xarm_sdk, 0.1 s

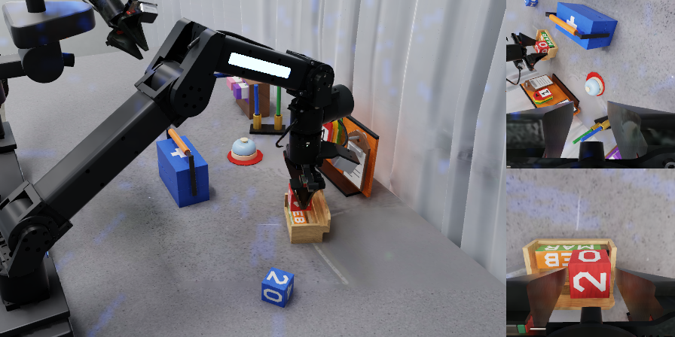R 493 -180 56, 1 1 -100, 42 91 1, 56. L 342 259 236, 31 -65 -70, -20 67 -71, 35. Camera 23 -833 611, 41 74 -53, 87 -49 0
right.set_servo_cartesian([492.5, -179.8, 55.6, 179.2, 0.1, 155.0])
right.set_gripper_position(575)
left.set_servo_cartesian([342.1, 259.2, 235.6, -134.5, 4.5, -159.2])
left.set_gripper_position(356)

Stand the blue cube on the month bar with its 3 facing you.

right.set_servo_cartesian([491.0, -179.8, 58.6, 179.5, -0.2, 155.1])
right.set_gripper_position(587)
left.set_gripper_position(363)
